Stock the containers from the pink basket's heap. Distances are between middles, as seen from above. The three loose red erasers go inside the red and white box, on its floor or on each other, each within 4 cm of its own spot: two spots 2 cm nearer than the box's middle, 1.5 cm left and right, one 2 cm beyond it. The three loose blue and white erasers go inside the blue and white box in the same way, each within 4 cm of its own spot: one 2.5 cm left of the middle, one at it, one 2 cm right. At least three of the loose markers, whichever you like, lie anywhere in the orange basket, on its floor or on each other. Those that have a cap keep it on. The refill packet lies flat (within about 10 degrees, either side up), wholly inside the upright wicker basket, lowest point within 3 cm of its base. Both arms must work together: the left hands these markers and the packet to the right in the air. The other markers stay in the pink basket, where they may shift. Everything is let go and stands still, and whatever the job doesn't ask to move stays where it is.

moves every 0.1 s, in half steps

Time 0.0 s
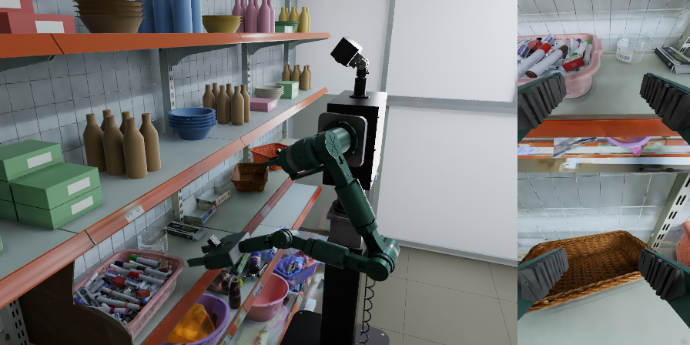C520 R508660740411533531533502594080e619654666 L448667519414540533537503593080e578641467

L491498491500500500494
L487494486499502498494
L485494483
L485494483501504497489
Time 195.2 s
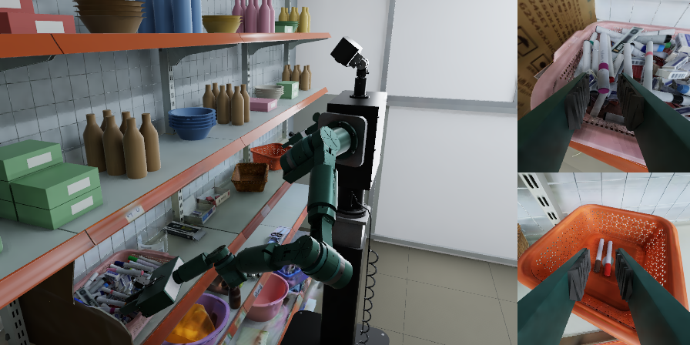C520 R535658813428558539548501588028e604653728 L410667458417556504505500600029e524599414

L497508499
L498504501
L498504501
L496506500
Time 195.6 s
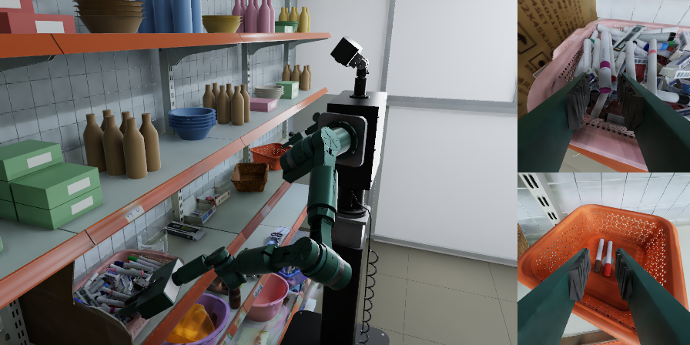C520 R535658813428558539548501588028e604653728 L410668458417556503504500600029e524600414

L494506501
L496506500
L496506500
L496506500
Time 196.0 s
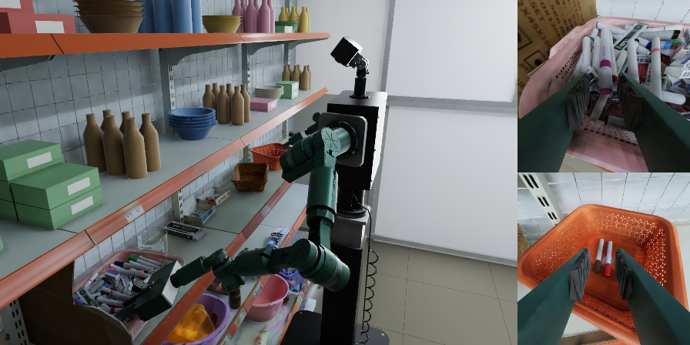C520 R535658813428558539548501588028e604653728 L408670458417556503504500600029e523601415

L498504501500500500472
L500502500500500500472
L500500500500500500481
L500500500500500500486
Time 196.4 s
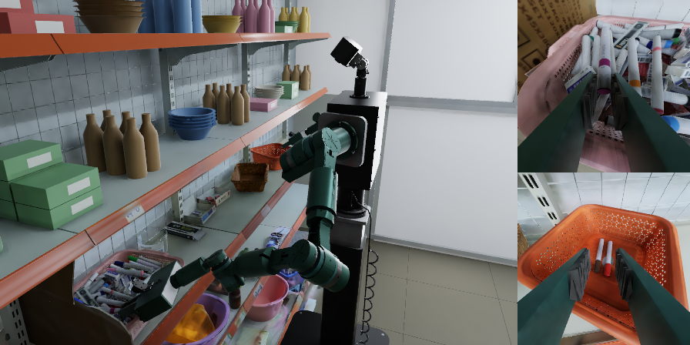C520 R535658813428558539548501588028e604653728 L408670458417556503504500600015e523601415

L498500501500500500486
L500500500500500500486
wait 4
R495500489502496499500 L498488501
R490498478504492498500 L498476501
R491500476504490498500 L498474501
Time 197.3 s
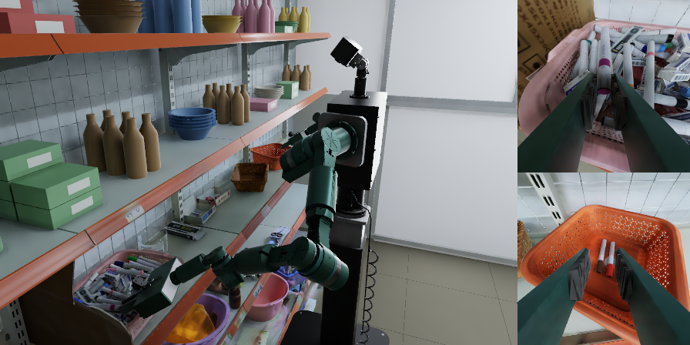C520 R534658810427557537545499589028e604654727 L408667459417556504505499600015e522599414

R490500474503490501500 L501478502
R490500474503490501500 L502478504
R490500474504490498500 L501478506500502500490
R490500474504492498500 L501480506
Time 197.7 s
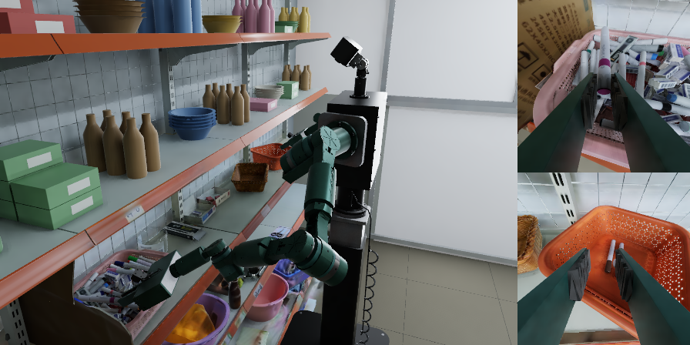C520 R532658805425557533538496592028e606654725 L408663460417556505506500600015e521595413

R490500474502492499500 L503480505
R490500474502490499500 L502484510498504501490
R490498474504490500500 L504490514496506502490
R490500474504490500500 L505492515498506501490
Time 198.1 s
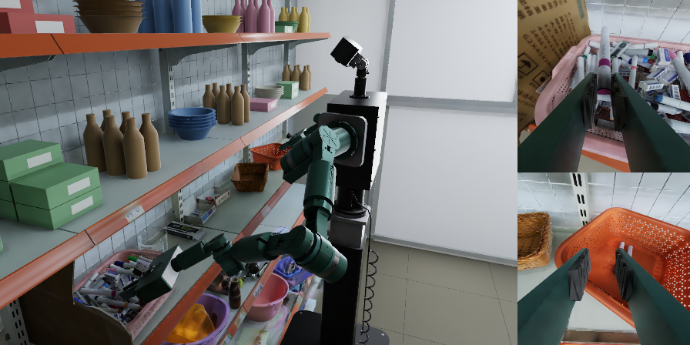C520 R530658799423556529531494595028e607655724 L409660463417555507508500600015e521593413

R488500475502490499500 L506492517498506501490
R489500476502492499500 L506492517498506501490
R491500476504492500500 L507496521498508501490
R490500474504490500500 L507498523496510502490
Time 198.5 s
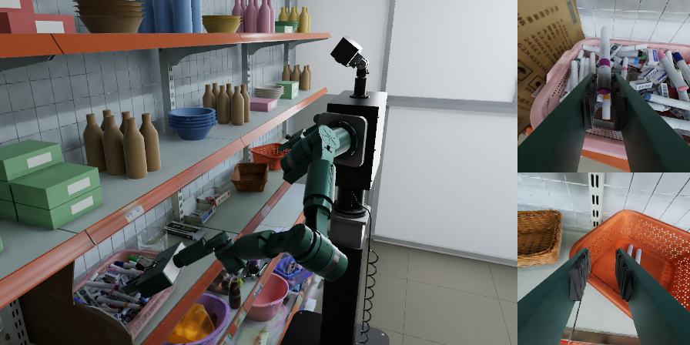C520 R527658793421556525525491597028e608656722 L410658466417555510513502599015e520592412

R490500474503490501500 L507500525496510502490
R490498474503492501500 L510500526496510502490
R490498474504492498500 L510500526498508501490
R490500474504490498500 L507500525498508501490
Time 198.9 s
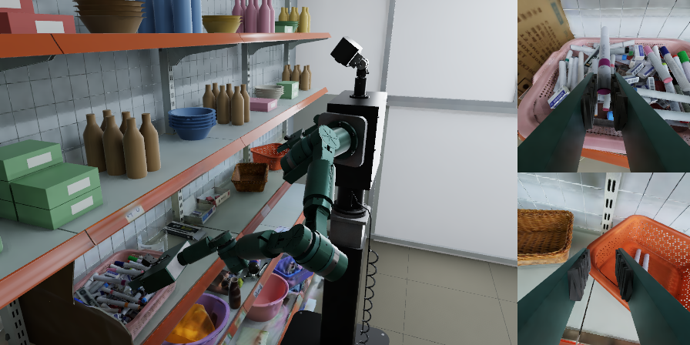C520 R525657788419555521518489598028e608656721 L412658472417554514520505598015e520592412

R490500474503490501500 L507500525496510502490
R493500481503494501500 L507500519498508501490
R493500481502494499500 L507500519498508501490
R491500476502492499500e515500500 L508500523496508502490
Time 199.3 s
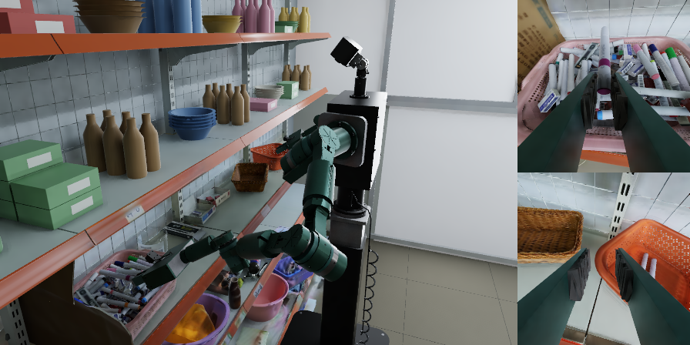C520 R523657783418555517512487598028e609656720 L414658477418554519527507596015e520592413

R490500474504490500500e517500499 L509500524496508502490
R490500474504490500500 L507500525498510501490
R490498474503492501500 L508500527498510501490e504512503
R490500474504492500500 L510500526496510502490e504512503
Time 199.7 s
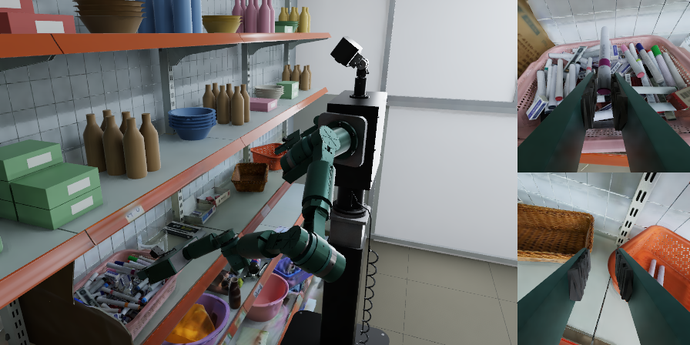C520 R521657777417554513505484599028e611657719 L416658483419554524534510594015e519593413

R490500474504490500500 L509500524499508503490
R493500479502492499500 L507500519499506503490
R493500479502494499500 L507500519498508501490
R491498476503492501500 L507500525496510502490
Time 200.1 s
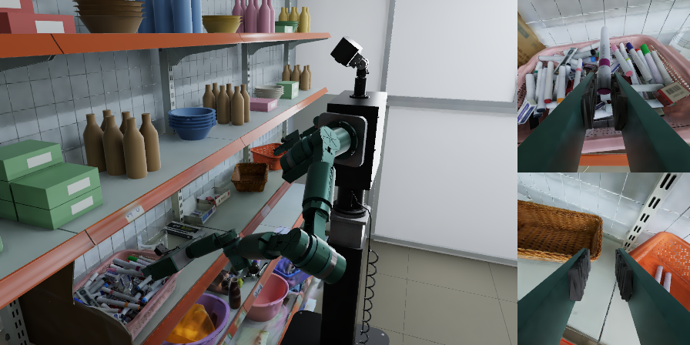C520 R519657772416554510500482598028e612657718 L418658487420553528539511592015e519594413

R490498474503490501500 L508502527496508502490
R490500474503492501500 L507500525498508501490
R491500476504492500500 L509500524499510503490
R490500474504490500500e512500501 L509500524497510504490
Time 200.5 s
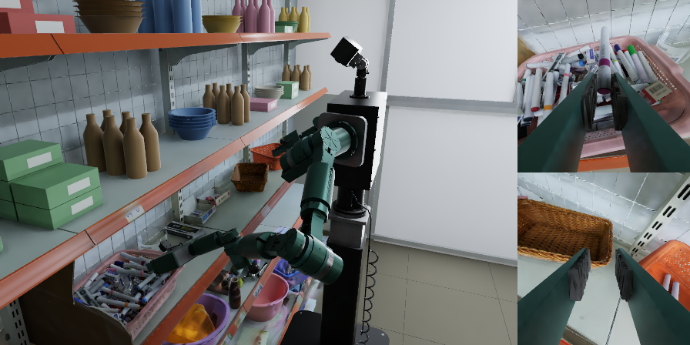C520 R517657766416554505493480598028e612657717 L419658493421552532545513588015e517595414

R490498474503490501500 L507500525496508502490
R493500481503494501500 L507500519498506501490
R493500481503494501505 L507498519499508503490
R491500476503492501505 L508500523497508504490
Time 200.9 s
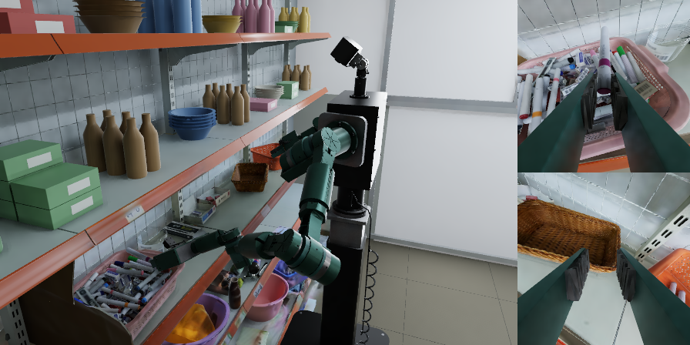C520 R515656762415553501487477597031e614657717 L421658498423552536550515585015e516596414

R490498474503492501500 L507500525496508502490
R490500474503492501500 L508500527498510501490
R490500474504490500500 L507500525499510503490
R490498474504490500500 L509500524497510504490
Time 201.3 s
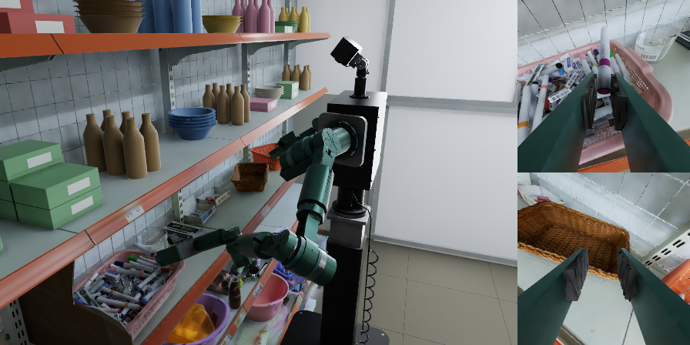C520 R513657756415553497481475595032e614658716 L423658504424551541556518581015e514596415

R490498474503492501500 L509500524496508502490
R493500481503494501500 L507500519498506501490
R493500479503494501500e508500503 L505498520499506503490
R491500476503492501500e509498505 L507500523499508503490
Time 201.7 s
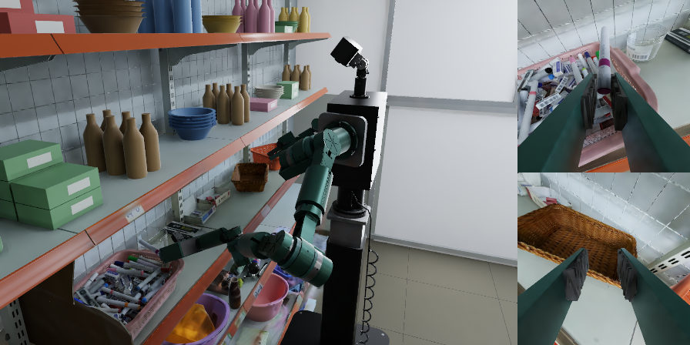C520 R511656751415552493476472593032e614658716 L425659508426551544560519578015e512597416

R493500475503492501500 L507500525499510503490
R490498474503492501500 L509500524497510504490
R490498474503492501500 L510500526496508502490
R492500473504492500500 L510500526498508501490
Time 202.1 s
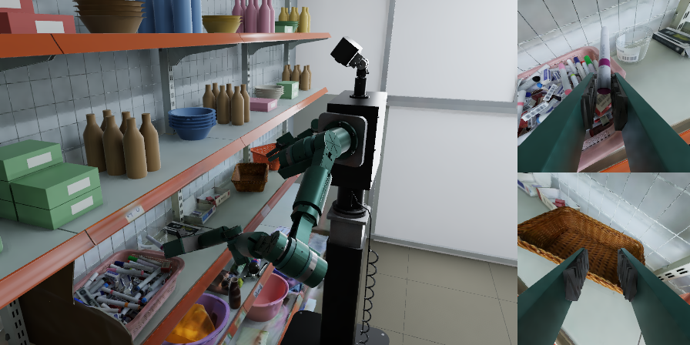C520 R509656745415552489470470591032e614658715 L427659514429551549565521573015e510598417

R490500474504490500500 L507498525499508503490
R493500481503494501500 L506500517499506503490
R493498481503494501500 L506500517499508503490
R491500476503492501500 L509500524497508504490
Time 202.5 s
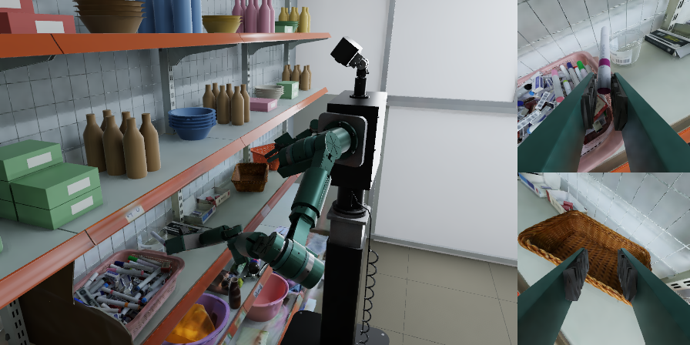C520 R507656740416552486465468588032e614658715 L429659519431550552569524569015e508599418

R490500474503492501500 L508500527497508504490
R492498473503492501500 L507498525499508503490
R492498473503492501500 L507500525498508501490
R490498474503492501500 L507500525498510501490
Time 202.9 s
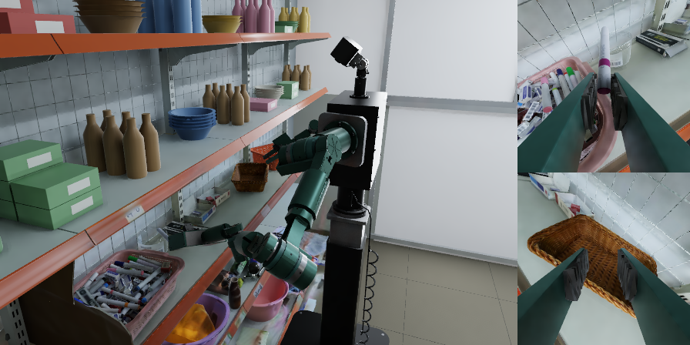C520 R505656735416551482461466585032e613658714 L431659525433549556573526564015e505600419

R490498474504492503500e504500505 L507498525499510503490
R493500481503494501500e507498506 L507500519499506503490
R493500481503494501500 L507500519499506503490
R491498476503492501500 L508500523497508504490
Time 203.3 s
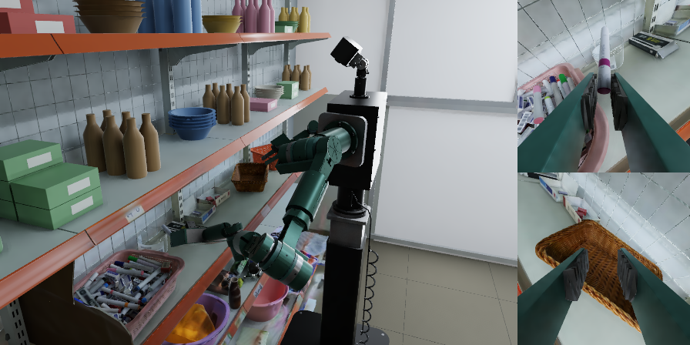C520 R504655730417551478456463582032e613658715 L432659529436549559576528559015e503601420

R492500473503492501500 L509498524497508504490
R493500475504492503500 L507498525499508503490
R493500475503494501500 L507500525499508503490
R490498474503494501500 L509500524499508503490
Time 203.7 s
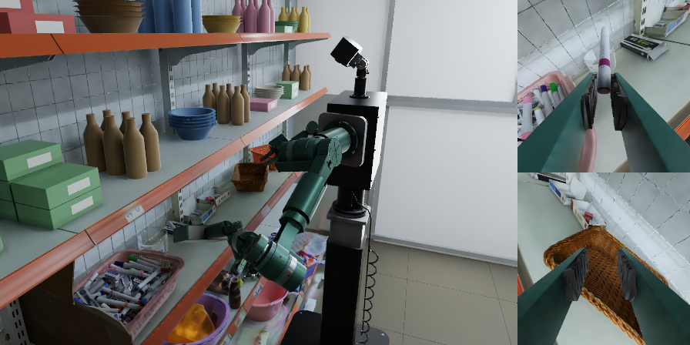C520 R502655724417550475452461579032e612658714 L434659535438548562578530554015e500603422

R490498474503492501500 L509500524499508503490
R492500473503492501500 L510500526499508503490
R492498473504492503500 L508498527499508503490
R493498475504494503500 L507498525499508503490
